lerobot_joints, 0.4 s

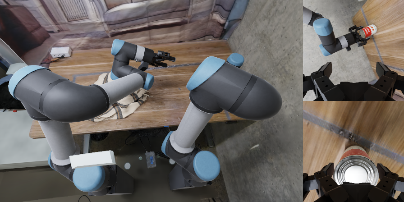R joints -221 -75 119 -135 -90 24, 462 -478 74, 1 -1 -100, -91 -42 0, 83. L joints -213 -69 106 -176 -143 146, 506 -152 320, -5 -92 -40, 38 35 -86, 85. Camera -86 -14 967, 49 -3 -87, -8 -100 -1
{"right_j1.pos": -221.2, "right_j2.pos": -74.9, "right_j3.pos": 118.7, "right_j4.pos": -134.7, "right_j5.pos": -90.1, "right_j6.pos": 23.9, "right_grip.pos": 97, "left_j1.pos": -213.0, "left_j2.pos": -69.1, "left_j3.pos": 105.9, "left_j4.pos": -175.5, "left_j5.pos": -142.9, "left_j6.pos": 146.3, "left_grip.pos": 100}

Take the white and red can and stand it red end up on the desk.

{"right_j1.pos": -221.2, "right_j2.pos": -80.8, "right_j3.pos": 114.8, "right_j4.pos": -124.8, "right_j5.pos": -90.1, "right_j6.pos": 23.9, "right_grip.pos": 100, "left_j1.pos": -213.0, "left_j2.pos": -69.1, "left_j3.pos": 105.9, "left_j4.pos": -175.5, "left_j5.pos": -142.9, "left_j6.pos": 146.3, "left_grip.pos": 100}
